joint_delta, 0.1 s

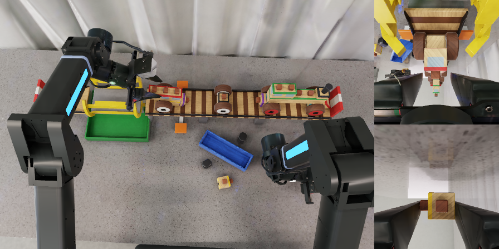R joints 4 136 50 -10 59 98, 274 -383 37, 0 -87 -50, 100 -1 0, 42. L joints -3 152 130 -66 51 89, 500 89 156, -3 -79 -62, 100 -4 0, 46. Camera 150 3 845, 33 1 -94, -1 -100 -1

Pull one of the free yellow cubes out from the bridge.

R497507501510500495458 L500500500500500500501
